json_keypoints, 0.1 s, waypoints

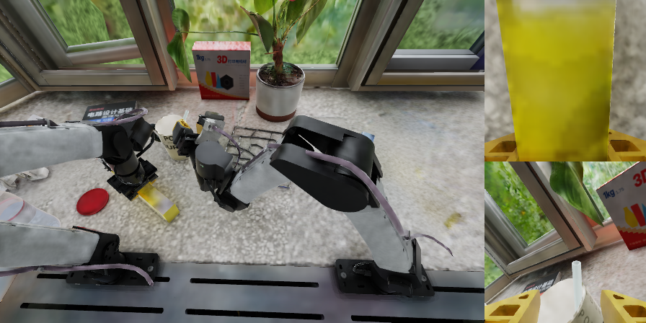R 327 155 169, 91 40 13, 40 -74 -54, 42. L 206 304 34, 12 17 -98, 82 -57 0, 35. Camera -91 -2 560, 60 3 -80, 3 -100 -1
{"right": {"points": [217.7, 107.2, 154.1, 314.4, 177.8, 185.8, 339.0, 132.2, 152.6]}, "left": {"points": [191.6, 284.1, 151.4, 228.2, 288.3, 33.9, 183.2, 319.8, 33.9]}}

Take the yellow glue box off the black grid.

{"right": {"points": [222.2, 114.1, 133.5, 317.9, 186.1, 164.7, 343.4, 139.2, 135.0]}, "left": {"points": [189.3, 284.1, 149.0, 223.3, 290.5, 31.5, 183.2, 318.4, 31.6]}}
